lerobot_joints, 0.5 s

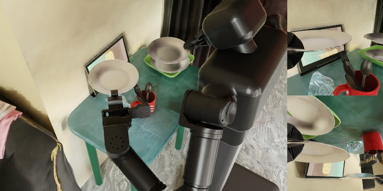R joints 31 -46 -33 -103 37 -61 22, 343 -311 144, 59 70 -40, 29 28 92, 4. L joints 15 42 13 -123 -36 -33 -38, 417 172 196, 62 -69 -36, -24 27 -93, 2. Camera -160 805 1138, 37 -55 -75, -83 -56 0
{"right_j1.pos": 31.3, "right_j2.pos": -45.8, "right_j3.pos": -33.2, "right_j4.pos": -102.5, "right_j5.pos": 37.3, "right_j6.pos": -61.2, "right_j7.pos": 21.8, "right_grip.pos": 4, "left_j1.pos": 14.5, "left_j2.pos": 42.2, "left_j3.pos": 12.9, "left_j4.pos": -123.4, "left_j5.pos": -36.4, "left_j6.pos": -33.1, "left_j7.pos": -37.5, "left_grip.pos": 3}

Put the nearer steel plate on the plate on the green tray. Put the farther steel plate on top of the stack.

{"right_j1.pos": 20.5, "right_j2.pos": -47.0, "right_j3.pos": -24.8, "right_j4.pos": -83.2, "right_j5.pos": 53.5, "right_j6.pos": -68.1, "right_j7.pos": 7.5, "right_grip.pos": 0, "left_j1.pos": 7.9, "left_j2.pos": 33.8, "left_j3.pos": -4.1, "left_j4.pos": -132.4, "left_j5.pos": -47.2, "left_j6.pos": -22.6, "left_j7.pos": -44.5, "left_grip.pos": 0}
